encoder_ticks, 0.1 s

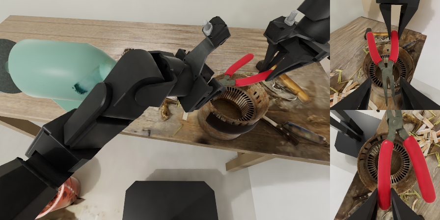R joints -96 55 98 -105 -86 60 65, 451 -199 215, -10 28 -95, 94 33 0, 19. L joints 31 -14 -47 128 41 3 -69, 426 -77 216, 34 -82 -45, -92 -38 0, 45. Torso joints 13. Base. Camera 217 26 458, 50 1 -87, 0 -100 -1
956,2675,3167,856,1074,2729,2784,19,2400,1892,1512,3503,2510,2087,1261,45,13,0,0,2048

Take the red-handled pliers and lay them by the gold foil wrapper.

956,2675,3167,856,1074,2729,2784,0,2401,1898,1506,3492,2504,2085,1265,45,13,0,0,2048
